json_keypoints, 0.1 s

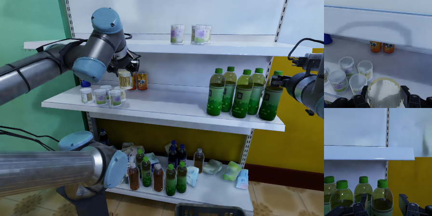R 429 -117 758, 97 24 -7, 25 -97 0, 56. L 271 472 741, 64 44 -63, 57 -82 0, 58. Camera -292 -57 908, 78 48 -40, 52 -86 -1
{"right": {"points": [313.0, -146.6, 766.9, 419.7, -80.4, 758.4, 438.4, -154.1, 758.5]}, "left": {"points": [194.4, 419.8, 816.6, 293.3, 440.0, 740.7, 248.7, 504.7, 740.4]}}

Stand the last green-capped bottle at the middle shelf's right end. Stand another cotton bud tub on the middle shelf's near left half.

{"right": {"points": [312.9, -146.5, 766.6, 419.7, -80.4, 758.3, 438.2, -154.0, 758.4]}, "left": {"points": [249.4, 443.6, 722.5, 334.9, 484.8, 646.6, 311.3, 515.4, 646.5]}}
